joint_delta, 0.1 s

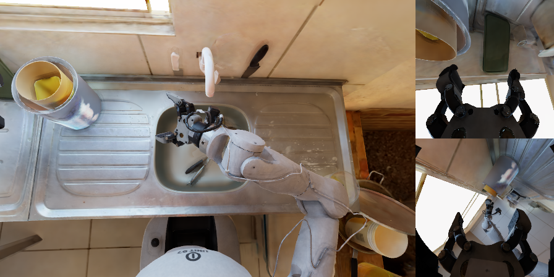R joints -10 -61 32 -108 138 15 -50, 479 81 279, 53 76 -38, -77 24 -58, 112. L joints 112 54 -91 -63 123 -6 49, 558 556 296, 50 26 -83, -36 93 7, 100. Camera 284 9 866, 21 -8 -97, -2 -100 8

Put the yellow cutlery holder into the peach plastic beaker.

R500500500500500500500499 L490493506489502499493501
